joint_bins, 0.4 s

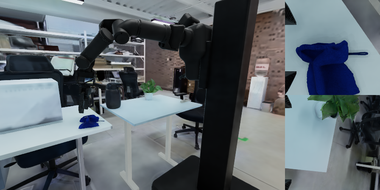R joints 25 -11 -32 -156 -2 71 42, 376 -332 220, 80 21 -56, 26 -96 2, 108. L joints 67 108 25 -59 -20 -38 -30, 343 658 69, 7 13 -99, -84 55 2, 80. Camera -569 879 354, 78 -59 -20, -60 -80 0

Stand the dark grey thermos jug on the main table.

128 128 128 128 128 128 128 255 78 119 130 86 109 116 92 255
